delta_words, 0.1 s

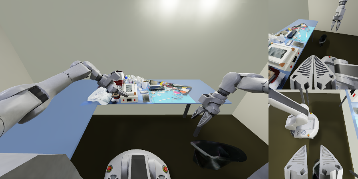R 437 541 484, -34 94 -3, -6 1 100, 60. L -58 430 637, 68 71 20, 28 0 -96, 0. Base. Camera 630, 0 51 86, 100 0 0

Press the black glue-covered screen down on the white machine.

R right 0 tipaway 0 close 1 L right 0 B510499505
